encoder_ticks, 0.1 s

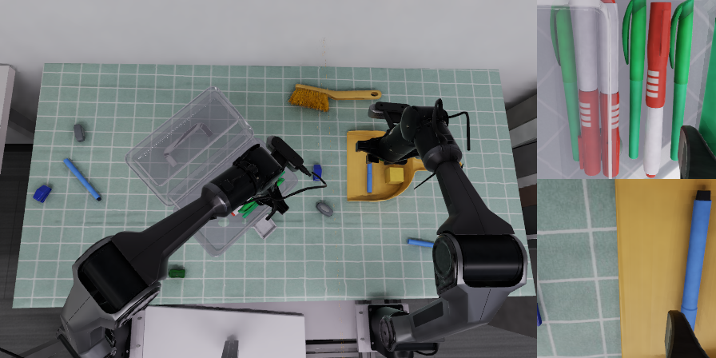R joints 0 111 -78 2 62 4, 369 -297 75, -2 0 -100, -9 -100 0, 36. L joints -49 120 -96 1 68 -2, 287 -23 89, 0 -6 -100, -73 -68 4, 11. Camera 147 12 868, 21 -6 -98, -1 -100 6
2046,3306,1165,2070,2752,2096,36,1492,3413,955,2056,2818,2027,11

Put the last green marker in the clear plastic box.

2049,3340,1193,2071,2695,2096,36,1487,3458,940,2059,2818,2021,0
